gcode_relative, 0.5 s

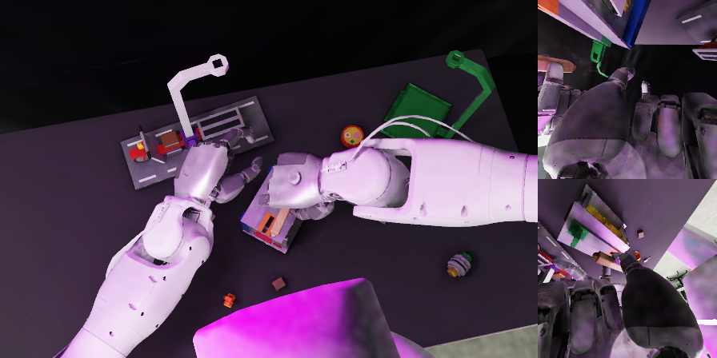R 385 -43 170, 4 5 -100, -64 -77 -7, 14, tips -45 -83 197, -44 -103 196, -28 -77 98, -6 -78 91, 12 -85 82. L 509 -12 147, 32 -77 -55, 94 15 32, 27, tips -47 79 196, -46 113 195, -26 79 99, -6 81 93, 13 87 83. Camera 172 34 1059, 29 -6 -96, -21 -98 0

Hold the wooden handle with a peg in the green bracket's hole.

T1 G91 G1 X19.0 Y0.5 Z-26.3 A-0.4 B0.8 C-4.8 S0.0
T2 G91 G1 X0.6 Y0.5 Z0.5 A0.0 B0.0 C0.0 S29.9
